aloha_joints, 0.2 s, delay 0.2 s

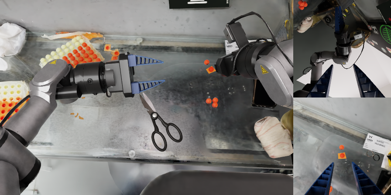R joints -43 -44 22 -95 132 -78 99, 515 -193 92, 45 21 -87, 43 -90 1, 40. L joints -46 36 -45 -52 -16 -73 -119, 431 9 192, 7 -99 13, 82 13 56, 45. Camera 134 34 791, 35 1 -94, 3 -100 0
[-0.811, 0.623, -0.789, -0.901, -0.278, -1.274, -2.079, 0.45, -0.747, -0.770, 0.379, -1.655, 2.311, -1.365, 1.724, 0.40]

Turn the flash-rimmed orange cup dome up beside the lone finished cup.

[-0.811, 0.623, -0.789, -0.901, -0.278, -1.274, -2.079, 0.44, -0.749, -0.772, 0.381, -1.660, 2.311, -1.363, 1.725, 0.39]
